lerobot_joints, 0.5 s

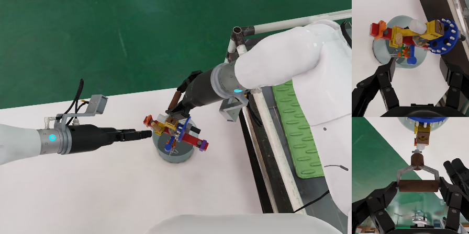R joints 116 -80 -66 36 88 81 46, 575 5 357, 23 44 -87, -92 38 -6, 64. L joints -115 53 150 -55 155 -46 153, 524 104 247, 33 -68 -65, -28 -73 62, 69. Camera 235 -3 1037, 40 1 -92, 2 -100 0
{"right_j1.pos": 115.6, "right_j2.pos": -80.3, "right_j3.pos": -65.6, "right_j4.pos": 36.0, "right_j5.pos": 88.3, "right_j6.pos": 80.6, "right_j7.pos": 46.0, "right_grip.pos": 66, "left_j1.pos": -115.0, "left_j2.pos": 53.2, "left_j3.pos": 149.8, "left_j4.pos": -55.3, "left_j5.pos": 154.6, "left_j6.pos": -46.5, "left_j7.pos": 152.7, "left_grip.pos": 71}

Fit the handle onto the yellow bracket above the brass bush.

{"right_j1.pos": 113.0, "right_j2.pos": -81.6, "right_j3.pos": -64.9, "right_j4.pos": 31.3, "right_j5.pos": 89.2, "right_j6.pos": 79.2, "right_j7.pos": 44.0, "right_grip.pos": 23, "left_j1.pos": -115.0, "left_j2.pos": 53.2, "left_j3.pos": 149.8, "left_j4.pos": -55.3, "left_j5.pos": 154.6, "left_j6.pos": -46.5, "left_j7.pos": 152.7, "left_grip.pos": 72}
